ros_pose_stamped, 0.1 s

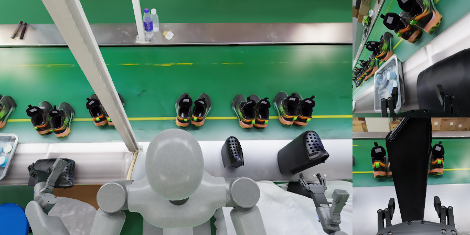R 82 -604 231, 97 -6 -22, -5 -100 5, 69. L 162 655 180, 73 50 -47, -11 -59 -80, 69. Camera -106 14 1185, 47 -2 -88, -2 -100 1
right_pose: {position: {x: 0.0820, y: -0.6039, z: 0.2310}, orientation: {x: 0.781, y: -0.003, z: 0.623, w: 0.033}}
right_gripper: {position: 0.0693}
left_pose: {position: {x: 0.1620, y: 0.6547, z: 0.1804}, orientation: {x: -0.828, y: 0.222, z: -0.334, w: 0.392}}
left_gripper: {position: 0.0690}

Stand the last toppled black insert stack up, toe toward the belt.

right_pose: {position: {x: 0.0821, y: -0.6040, z: 0.2311}, orientation: {x: 0.781, y: -0.003, z: 0.624, w: 0.034}}
right_gripper: {position: 0.0704}
left_pose: {position: {x: 0.1056, y: 0.6487, z: 0.1728}, orientation: {x: -0.753, y: 0.319, z: -0.342, w: 0.463}}
left_gripper: {position: 0.0702}
